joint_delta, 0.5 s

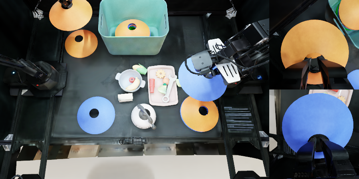R joints 21 -28 17 -1 93 9, -89 -253 273, -4 12 -99, 97 24 -1, 7. L joints 52 -14 6 0 92 -3, 231 291 273, 10 -6 -99, -59 -81 -1, 11. Camera -318 18 814, 31 -1 -95, -1 -100 1

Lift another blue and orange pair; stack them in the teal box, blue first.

R396524483506494442538 L500500500500500500534
